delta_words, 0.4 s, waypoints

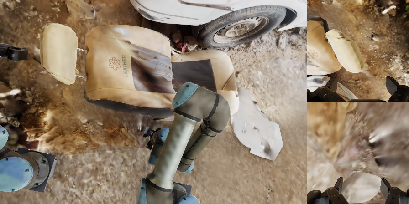R 275 1387 76, -6 100 0, 53 3 85, 69. L -297 681 306, 9 87 48, -98 -2 22, 88. Camera 1481, 20 95 22, 98 -20 0

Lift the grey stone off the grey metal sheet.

R down 53 near 2 tipaway 2 tipleft 1 close 23
